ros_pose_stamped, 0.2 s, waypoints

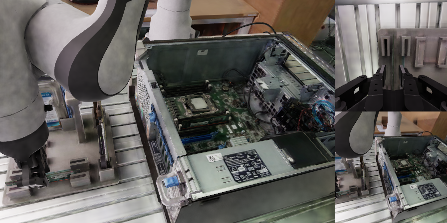R 627 -46 50, 0 0 -100, -81 -58 0, 24. Camera 791 213 485, -69 -15 -71, -33 94 12
pose: {position: {x: 0.6274, y: -0.0463, z: 0.0495}, orientation: {x: -0.889, y: 0.457, z: 0.001, w: 0.001}}
gripper: {position: 0.0237}

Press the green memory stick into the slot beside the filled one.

pose: {position: {x: 0.6262, y: -0.0464, z: 0.0491}, orientation: {x: -0.886, y: 0.464, z: 0.000, w: 0.001}}
gripper: {position: 0.0239}
